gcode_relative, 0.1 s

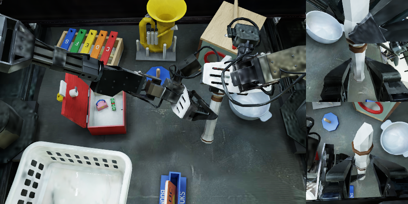R 36 -150 191, 41 10 -91, -8 -99 -15, 32. L -10 -136 132, -20 -90 -38, -78 -9 62, 24. Camera -296 21 770, 45 -1 -89, -2 -100 -1

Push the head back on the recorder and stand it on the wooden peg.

T1 G91 G1 X-1.3 Y0.2 Z-1.3 A0.0 B0.0 C0.0 S0.0
T2 G91 G1 X-0.2 Y0.0 Z0.6 A0.0 B0.0 C0.0 S0.0
